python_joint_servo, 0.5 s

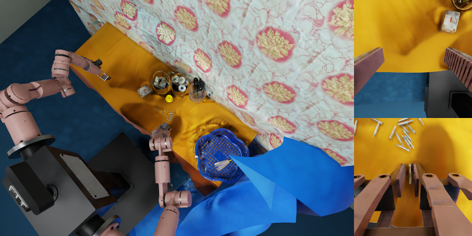R joints -46 105 54 -51 7 60 27, 467 15 18, 44 23 -87, 46 -89 0, 13. L joints -112 -75 100 -141 -30 136 -49, 396 439 220, 30 -1 -95, 2 -100 1, 81. Camera 295 -259 1365, 18 19 -96, 73 -69 0
right.servo_j([-0.801, 1.836, 0.948, -0.884, 0.130, 1.051, 0.474])
right.gripper.move(0.013)
left.servo_j([-1.957, -1.307, 1.750, -2.453, -0.517, 2.369, -0.859])
left.gripper.move(0.081)

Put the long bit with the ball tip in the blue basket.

right.gripper.move(0.000)
